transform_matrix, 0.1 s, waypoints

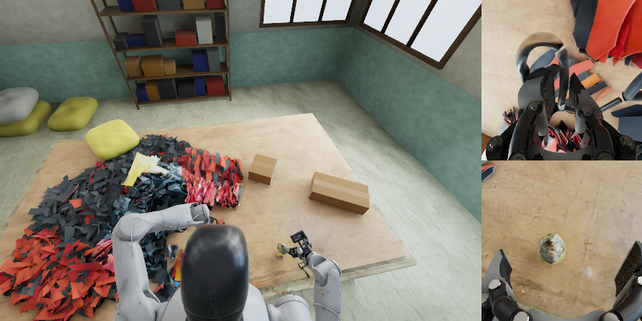R 361 -351 208, 72 39 -57, 48 -88 1, 121. L 387 98 157, -14 -20 -97, -29 95 -15, 11. Camera -44 -65 1324, 66 0 -75, 2 -100 1
right matrix: 0.496 0.479 0.724 0.361 0.276 -0.878 0.392 -0.351 0.823 0.006 -0.568 0.208; gripper: 0.121
left matrix: -0.948 -0.285 -0.140 0.387 -0.255 0.946 -0.200 0.098 0.190 -0.153 -0.970 0.157; gripper: 0.011

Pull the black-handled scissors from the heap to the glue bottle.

right matrix: 0.503 0.475 0.723 0.362 0.272 -0.880 0.389 -0.350 0.821 0.001 -0.572 0.208
left matrix: -0.972 -0.206 -0.114 0.380 -0.191 0.973 -0.132 0.077 0.138 -0.107 -0.985 0.159; gripper: 0.000
